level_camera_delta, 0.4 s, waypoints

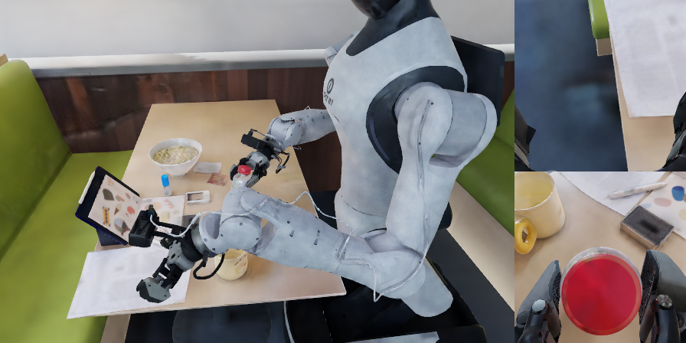R -55 617 841, -62 36 -70, -75 0 66, 64. L -221 569 458, -79 61 2, 2 -1 100, 120. Camera 767, 0 57 82, 100 0 0

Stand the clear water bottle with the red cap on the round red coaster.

R489509474501497501477
